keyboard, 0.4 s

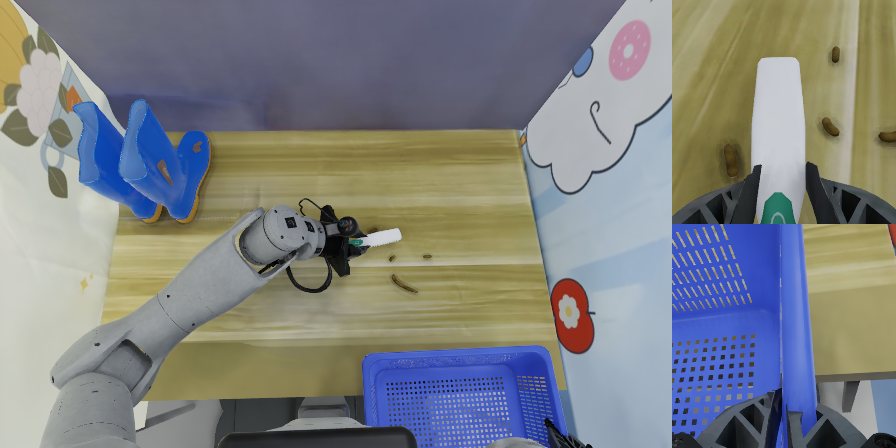R 396 745 -116, -16 73 66, 98 19 3, 2. L 83 797 238, 68 71 18, 27 -1 -96, 26. Camera 856, 2 94 33, 100 -2 0

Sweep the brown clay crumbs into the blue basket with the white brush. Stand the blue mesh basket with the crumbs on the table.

R> a1 f23 s90 x2 L> d17 f24 w6 e2 x26
